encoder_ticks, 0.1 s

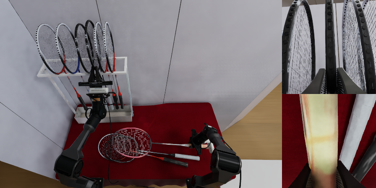R joints -17 90 -44 15 53 65, 236 -320 104, -1 26 -97, -100 -1 1, 20. L joints -17 89 -79 -14 -56 25, 424 233 637, 67 2 75, 4 -100 0, 10. Camera -120 1 1124, 62 1 -78, 0 -100 -2
1855,3073,1542,2220,2653,2790,20,1855,3066,1147,1885,1410,2331,10

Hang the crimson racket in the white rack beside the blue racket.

1854,3065,1529,2228,2664,2787,0,1857,3065,1160,1872,1402,2330,0
